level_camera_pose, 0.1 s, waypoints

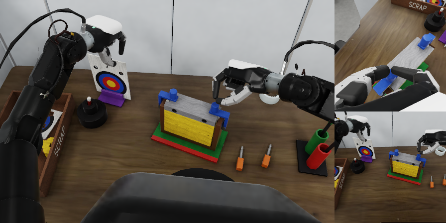R 126 607 506, -69 67 -27, -37 0 93, 3, tips -5 132 176, -4 153 173, -14 122 115, -33 124 111, -52 128 109. L -146 612 672, 21 97 9, 43 -18 89, 30, tips 10 118 180, 8 166 176, 17 123 114, 36 124 110, 55 128 108. Camera 815, 0 79 61, 100 0 0
R531652377431567473463500593003t500500500i500500500m500500500r500500500l500500500 L463653418521597509543482589030t500500500i500500500m500500500r500500500l500500500

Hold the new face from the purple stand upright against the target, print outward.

R532652377431568473464500593003 L456653421521597512539480590036
